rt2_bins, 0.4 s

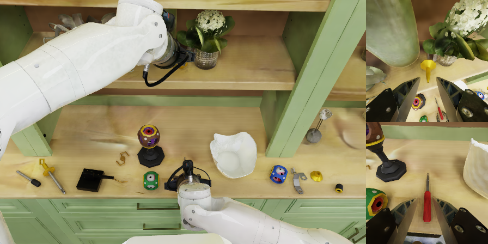R 484 -42 31, 68 3 -73, 5 -100 0, 35. L 628 -1 430, 68 -21 -71, -30 -96 0, 34. Camera 2 2 909, 65 -4 -76, -3 -100 2

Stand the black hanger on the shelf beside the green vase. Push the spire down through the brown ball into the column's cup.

0 135 166 153 134 122 183 150 128 128 128 128 128 128 156
